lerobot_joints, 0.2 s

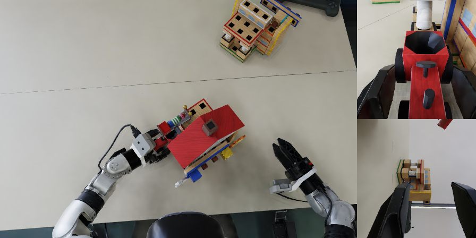R joints 18 -58 -12 14 -48 -50 -29, 255 -258 116, 86 51 -2, 2 1 100, 44. L joints -29 44 -49 12 -43 -10 -24, 317 27 28, 50 -83 -25, -85 -52 0, 54. Camera 69 12 950, 31 -2 -95, -8 -100 0
{"right_j1.pos": 17.8, "right_j2.pos": -58.1, "right_j3.pos": -12.4, "right_j4.pos": 13.6, "right_j5.pos": -47.9, "right_j6.pos": -49.5, "right_j7.pos": -28.9, "right_grip.pos": 53, "left_j1.pos": -29.2, "left_j2.pos": 44.2, "left_j3.pos": -48.7, "left_j4.pos": 12.0, "left_j5.pos": -42.9, "left_j6.pos": -10.4, "left_j7.pos": -23.7, "left_grip.pos": 65}

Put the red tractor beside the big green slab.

{"right_j1.pos": 17.8, "right_j2.pos": -58.1, "right_j3.pos": -12.4, "right_j4.pos": 13.6, "right_j5.pos": -47.9, "right_j6.pos": -49.5, "right_j7.pos": -28.9, "right_grip.pos": 53, "left_j1.pos": -29.1, "left_j2.pos": 44.2, "left_j3.pos": -49.0, "left_j4.pos": 11.8, "left_j5.pos": -42.8, "left_j6.pos": -10.3, "left_j7.pos": -23.6, "left_grip.pos": 48}
